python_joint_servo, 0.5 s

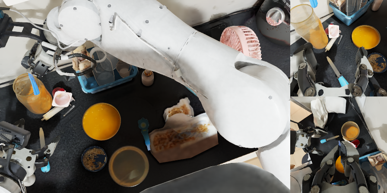R joints 33 -101 -42 -39 64 -29 55, 533 157 258, 6 65 -76, 89 -38 -25, 2. L joints 47 -8 -28 -125 25 6 -6, 435 202 125, 72 -55 -42, -63 -77 -9, 83. Camera 178 15 896, 31 -11 -94, -34 -94 0
right.servo_j([0.568, -1.757, -0.741, -0.679, 1.114, -0.513, 0.954])
right.gripper.move(0.002)
left.servo_j([0.823, -0.141, -0.480, -2.177, 0.443, 0.101, -0.103])
left.gripper.move(0.083)

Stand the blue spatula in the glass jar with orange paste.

right.servo_j([0.671, -1.946, -0.832, -0.677, 0.967, -0.357, 0.858])
right.gripper.move(0.000)
left.servo_j([0.648, -0.252, -0.544, -2.158, 0.416, -0.090, -0.633])
left.gripper.move(0.084)
